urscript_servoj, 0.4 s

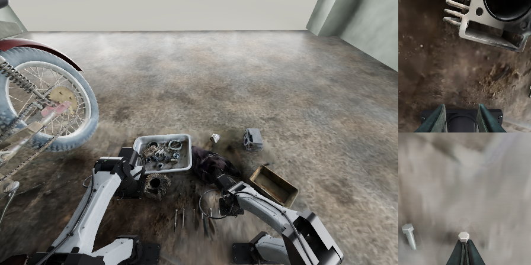R joints 33 77 37 -50 0 33, 157 -152 19, 0 1 -100, -1 -100 -1, 4. L joints -1 72 67 -86 0 -1, 184 248 161, -1 0 -100, 0 -100 0, 26. Camera -46 -13 825, 66 0 -75, 0 -100 0
servoj([0.5683, 1.3431, 0.6451, -0.8728, -0.0042, 0.5780]) # right
rq_move(245) # right
servoj([-0.0232, 1.2535, 1.1630, -1.4930, 0.0009, -0.0223]) # left
rq_move(187) # left

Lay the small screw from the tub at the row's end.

servoj([0.5632, 1.3616, 0.6410, -0.8679, -0.0109, 0.5667]) # right
rq_move(255) # right
rq_move(183) # left
